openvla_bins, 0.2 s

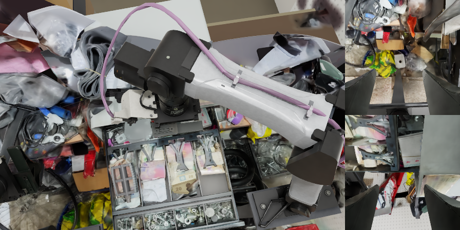R 41 2 618, 3 33 94, -12 -93 33, 65. L -326 116 582, -7 -43 90, 98 -19 -1, 68. Camera 1916, -4 -37 -93

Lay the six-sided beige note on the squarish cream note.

116 148 123 128 127 122 191 128 128 128 128 128 128 201
